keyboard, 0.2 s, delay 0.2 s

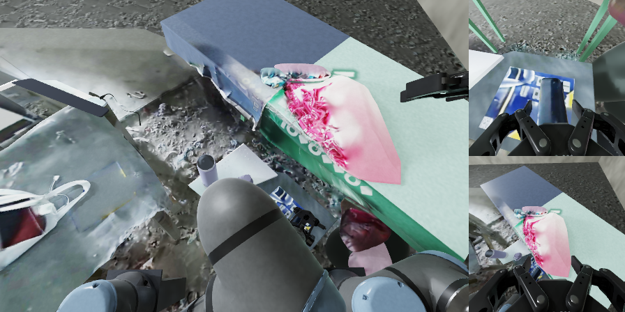R 369 324 301, -2 87 50, 100 1 2, 87. L 240 887 166, 30 86 42, 82 0 -57, 88. Camera 917, 0 89 46, 100 0 0

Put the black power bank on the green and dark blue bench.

L> f1
